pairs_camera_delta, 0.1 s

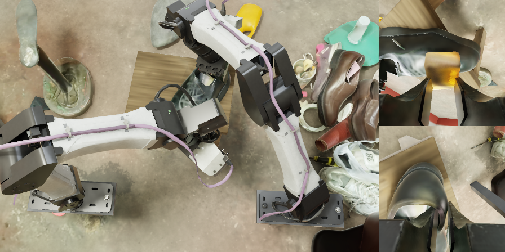R 87 -130 1050, 46 20 86, 81 30 -50, 13. L -10 -2 964, 23 6 97, -66 75 11, 30. Camera 1292, 0 -30 -95

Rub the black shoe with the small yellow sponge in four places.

R: position x=+0 y=+0 z=+0 rotation rx=+0.0 ry=-0.1 rz=+0.0 grip=-13 | L: position x=-32 y=-4 z=+8 rotation rx=-8.8 ry=+6.2 rz=+0.6 grip=-12
